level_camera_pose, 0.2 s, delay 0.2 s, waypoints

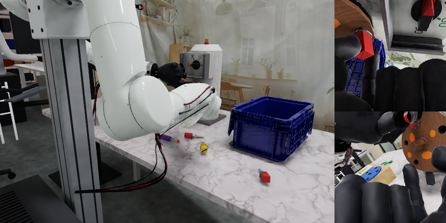R 76 221 906, 51 -10 86, 80 -32 -51, 28, tips -17 -138 197, -5 -168 191, -30 -138 94, -13 -136 83, 2 -128 80. L 83 175 1006, 61 57 54, 79 -40 -47, 16, tips -27 155 182, -18 166 177, -29 139 86, -18 136 76, 1 130 70. Camera 371, 0 29 96, 100 0 0
R519555477551490586580468449028t500500500i500500500m500500500r500500500l500500500 L521544501561557554579460453016t500500500i500500500m500500500r500500500l500500500

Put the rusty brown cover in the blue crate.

R516554488551490585580468448031 L521544502561558555579462452000
